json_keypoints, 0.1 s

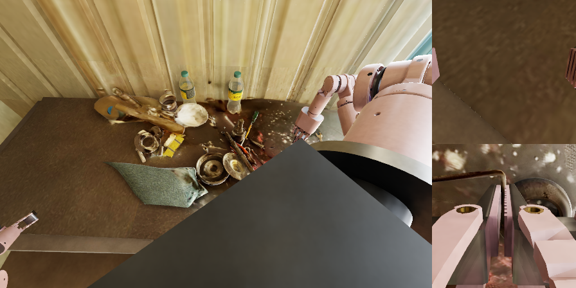R 259 -649 69, 1 0 -100, -100 -9 -1, 3. L 586 435 97, 76 -1 -65, 2 -100 4, 81. Base. Head -35 54. Camera 52 -36 791, 47 -33 -82, -58 -81 0
{"right": {"points": [258.3, -648.5, 188.8, 270.7, -647.8, 68.9, 248.1, -649.8, 68.7]}, "left": {"points": [494.7, 436.6, 175.3, 586.5, 384.5, 98.9, 584.7, 485.8, 95.0]}, "base": [0.0, 0.0, 0.000], "head": [-0.619, 0.949]}

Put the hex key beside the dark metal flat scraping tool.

{"right": {"points": [225.1, -696.3, 189.1, 235.1, -696.3, 69.1, 215.1, -696.6, 69.1]}, "left": {"points": [494.8, 436.5, 175.4, 586.6, 384.4, 99.0, 584.8, 485.7, 95.1]}, "head": [-0.616, 0.947]}
